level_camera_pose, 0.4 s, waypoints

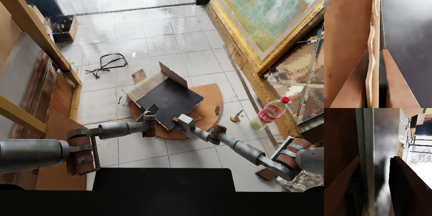R 78 885 452, -65 42 64, -28 -91 31, 19. L -110 873 498, -16 82 54, 69 -30 66, 2. Base. Camera 960, -1 85 53, 100 1 0
R519721363435542564472409531019 L472718374484582554569470566002 B500500500

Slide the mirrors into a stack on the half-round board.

R523721359435542564472409531000 L472718374484582554569470566000
